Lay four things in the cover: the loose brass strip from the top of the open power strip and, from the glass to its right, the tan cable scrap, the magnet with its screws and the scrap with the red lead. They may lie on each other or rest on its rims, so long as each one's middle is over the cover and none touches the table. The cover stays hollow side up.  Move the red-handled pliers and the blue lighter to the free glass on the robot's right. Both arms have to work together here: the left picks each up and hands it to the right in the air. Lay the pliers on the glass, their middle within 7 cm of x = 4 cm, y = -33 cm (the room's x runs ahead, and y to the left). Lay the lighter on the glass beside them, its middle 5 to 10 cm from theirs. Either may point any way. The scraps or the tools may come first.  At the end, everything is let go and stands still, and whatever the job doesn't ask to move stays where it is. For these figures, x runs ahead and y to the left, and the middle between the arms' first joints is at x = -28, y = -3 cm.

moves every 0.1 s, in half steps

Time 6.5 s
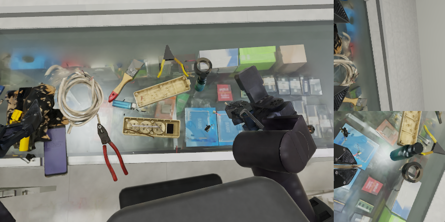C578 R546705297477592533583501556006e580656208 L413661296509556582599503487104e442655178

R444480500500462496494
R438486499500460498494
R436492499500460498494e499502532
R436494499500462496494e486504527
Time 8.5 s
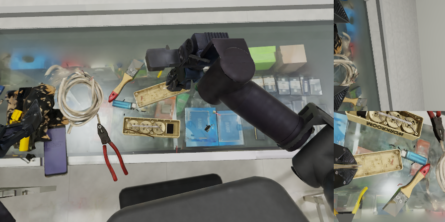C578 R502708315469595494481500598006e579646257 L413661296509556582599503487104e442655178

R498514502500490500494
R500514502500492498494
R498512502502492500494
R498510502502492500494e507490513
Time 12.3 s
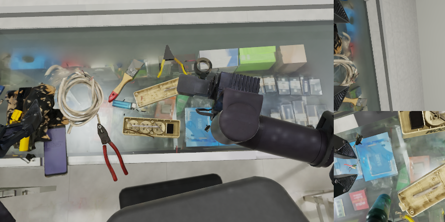C578 R537714296500600500521500598028e595643253 L413661296509556582599503487104e442655178

R500514498
R500514500
R502514498
R502514496500504502500
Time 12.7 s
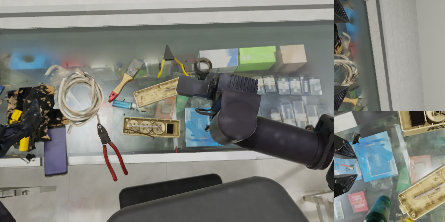C578 R537717297500600500522500597028e594644251 L413661296509556582599503487104e442655178

R500508498
R500504496
hold
hold
hold
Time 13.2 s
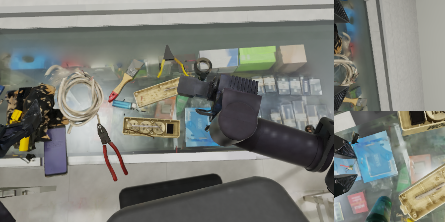C578 R537718296500600500524500597028e593645250 L413661296509556582599503487104e442655178

R502500502498500500471
R502500504498500500471
R502498504500500500480
R500500500500500500492
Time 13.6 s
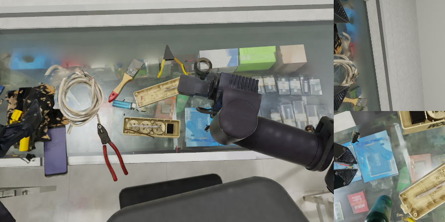C578 R538718297500600500524500597008e594645251 L413661296509556582599503487104e442655178

R500500500500500500492
R500500500500500500492
R500480500502498504492
R498462500501496508492
R482438505503490512492
R461422507505486516492
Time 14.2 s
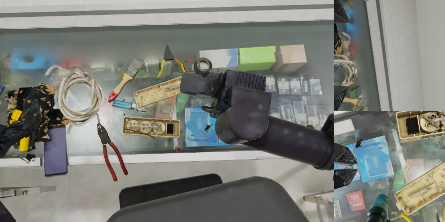C578 R536711296495600500520501598008e597643251 L413661296509556582599503487104e442655178

R441446513503484510492
R433478515502486504492
R425494512502484502492
R453496508502490500492
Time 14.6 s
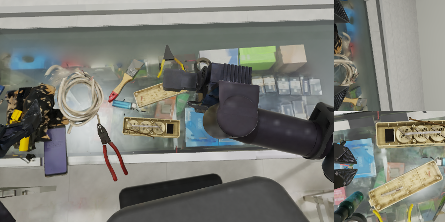C578 R522704299489599501509500600008e590642258 L413661296509556582599503487104e442655178

R453498512500492500492
R440500519500488500492
R426500522500486500492e443490538
R455500514500492500492e463488531
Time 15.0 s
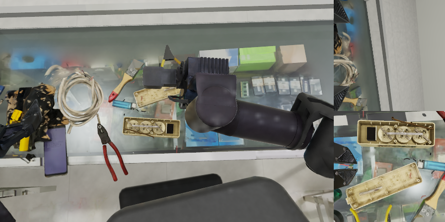C578 R511704302489599500502501600008e581642263 L413661296509556582599503487104e442655178

R456496521502490498492
R444502524500488498492
R428500526500486500492
R454500518500492500492
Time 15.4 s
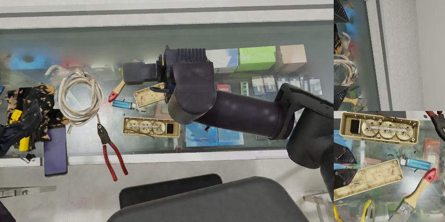C578 R500704306490599499494501600008e572640267 L413661296509556582599503487104e442655178

R463510517502492496492
R460520519500490494492
R457520515500488494492e452482522
R469516514500492494492e464480521
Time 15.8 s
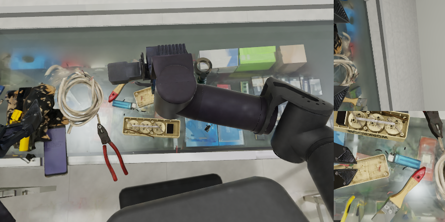C578 R492708309493600498487501599008e564638269 L413661296509556582599503487104e442655178

R479508514502494494492
R487514507502494496492
R496518502500496494492
R500520498500498494492
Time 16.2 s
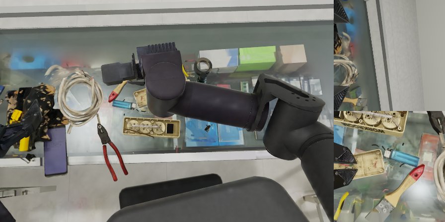C578 R490711311496600499484500599008e559637271 L413661296509556582599503487104e442655178

R498516498
R500514498500498496492e493492507
R500514496500496496492e491490509
R500510504502496494492
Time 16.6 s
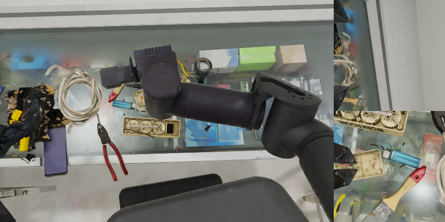C578 R490713310499600500483500599008e558636271 L413661296509556582599503487104e442655178

R500510502
R498506500
hold
hold
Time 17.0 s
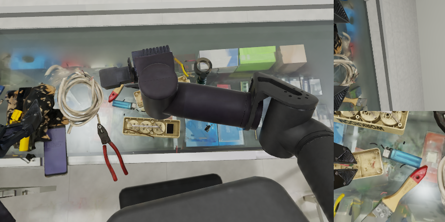C578 R490714311500600500483500598008e557636271 L413661296509556582599503487104e442655178

hold
R500500498500500500522
R500500500500500500522
R500480498500494500518
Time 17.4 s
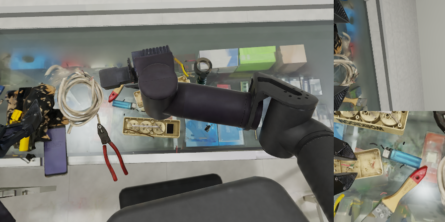C578 R490714310500600500482500598025e558636272 L413661296509556582599503487104e442655178

R502460498500488500507
R525454490502478500500
R548460478502470500500
R548476478500476498500
